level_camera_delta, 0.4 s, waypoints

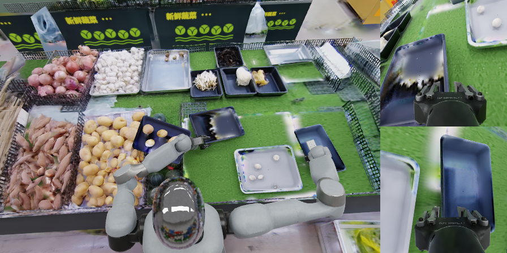R 751 1321 592, 34 88 34, 90 -41 15, 43. L 120 1320 713, 60 68 42, 18 39 -90, 35. Camera 1363, -1 85 53, 100 1 0

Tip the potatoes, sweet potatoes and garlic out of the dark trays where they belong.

R493448503502500501501 L420437459498525500501
